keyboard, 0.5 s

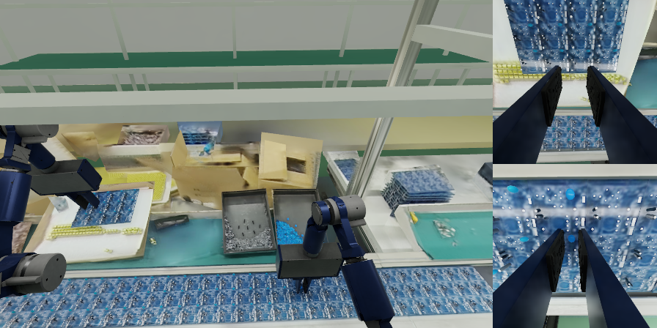R 151 674 330, 0 100 0, 100 0 4, 13. L -477 513 503, 4 97 24, 100 -6 6, 26. Base. Camera 687, 0 59 81, 100 1 0

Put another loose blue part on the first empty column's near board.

R> a1 r36 w16 i1 e1 j1 z4
